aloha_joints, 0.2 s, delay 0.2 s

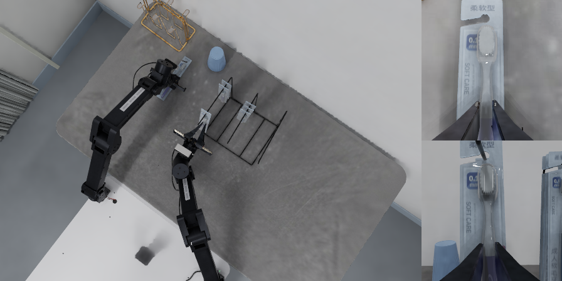R joints 51 147 94 79 46 -17, 473 102 178, 96 6 28, 7 -100 -3, 10. L joints 5 140 112 -29 2 3, 592 349 15, 53 2 -85, 3 -100 0, 9. Camera 365 -20 1214, 8 6 -100, 59 -81 -1
[0.088, 2.439, 1.947, -0.500, 0.030, 0.045, 0.11, 0.898, 2.567, 1.648, 1.374, 0.802, -0.303, 0.11]

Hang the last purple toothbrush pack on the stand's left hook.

[0.087, 2.437, 1.946, -0.510, 0.028, 0.045, 0.00, 0.822, 2.720, 1.912, 1.313, 0.714, -0.328, 0.00]
